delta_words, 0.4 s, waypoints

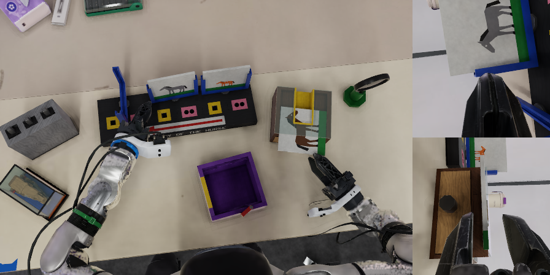R 237 886 206, -63 2 77, 3 -100 5, 27. L -128 851 318, 33 26 91, -9 96 -25, 0. Camera 958, 0 96 28, 100 0 0

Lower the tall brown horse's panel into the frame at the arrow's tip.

R right 4 down 4 tipaway 3 tipright 2 open 2 L tipaway 0
